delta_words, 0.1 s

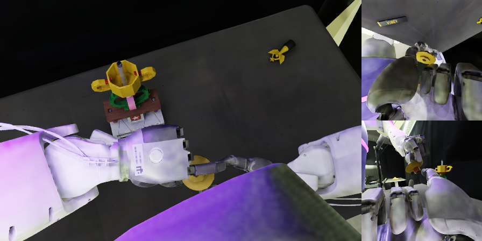R 63 603 134, -79 -61 11, 51 -54 67, 37, tips -32 -73 202, -27 -116 199, -14 -76 99, 6 -79 90, 22 -88 79. L 23 570 140, 42 89 20, 84 -46 27, 61, tips -52 63 199, -50 136 200, -18 73 100, 1 74 93, 22 80 85. Camera 789, 0 93 38, 100 0 0

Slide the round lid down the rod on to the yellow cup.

R left 11 up 7 away 3 cw 1 open 2t500500500i500501500 L tipaway 0 close 43r500500500
